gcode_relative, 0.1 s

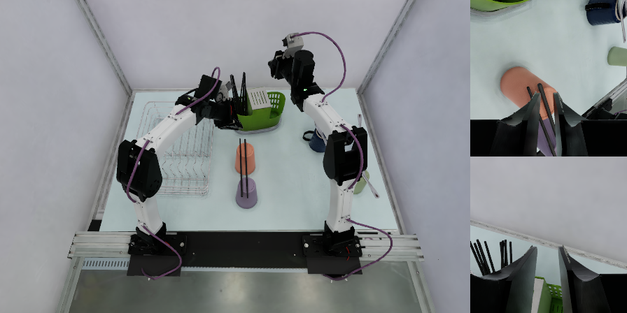R 612 -114 295, 92 38 -7, 38 -92 -10, 23. L 388 21 198, 38 -60 -70, -21 -79 57, 14. Camera -188 7 960, 50 3 -86, 1 -100 -2

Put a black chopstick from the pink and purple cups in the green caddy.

T1 G91 G1 X0.0 Y0.0 Z0.0 A0.0 B0.0 C0.0 S23.0
T2 G91 G1 X-21.2 Y-2.8 Z-2.3 A4.0 B3.3 C0.4 S12.6
